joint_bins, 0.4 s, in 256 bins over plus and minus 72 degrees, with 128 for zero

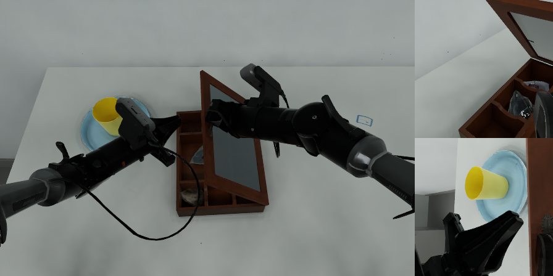R joints 33 97 -62 73 22 -19, 345 16 200, 43 71 -56, 4 -64 -77, 7. L joints -13 95 -32 43 -48 -20, 360 100 159, 68 -67 -29, -71 -70 -8, 2. Camera -3 -5 740, 49 5 -87, 3 -100 -4

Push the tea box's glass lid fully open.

128 128 128 129 128 127 0 122 131 126 135 122 122 4
